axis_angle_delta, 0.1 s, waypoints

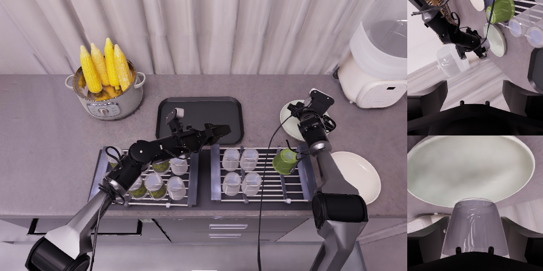R 557 -395 97, 69 -35 -64, 53 84 11, 70. L 372 -44 262, 44 -85 -29, 26 43 -87, 85. Camera 10 -11 859, 51 1 -86, -1 -100 -1

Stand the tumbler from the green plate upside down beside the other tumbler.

right position: -1.6 3.8 2.1; rotation: 0.97 -0.13 -0.21 14.1; gripper: 5.7
left position: 0.1 -0.2 0.1; rotation: 0.58 -0.67 0.46 0.8; gripper: 8.6
